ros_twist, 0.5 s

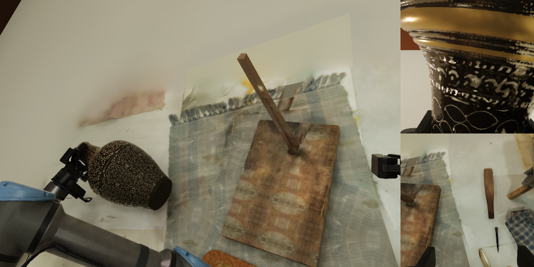R 378 -279 447, 47 0 -88, 0 -100 -1, 88. L 503 730 130, 93 -33 -19, -19 5 -98, 87. Camera 153 -188 982, 40 45 -80, 21 -90 -39

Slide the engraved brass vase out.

right_twist: {linear: {x: 0.000, y: 0.000, z: 0.000}, angular: {x: 0.00, y: 0.00, z: 0.00}}
right_gripper: {position: 0.088}
left_twist: {linear: {x: 0.006, y: -0.006, z: 0.001}, angular: {x: -0.03, y: -0.06, z: -0.10}}
left_gripper: {position: 0.048}
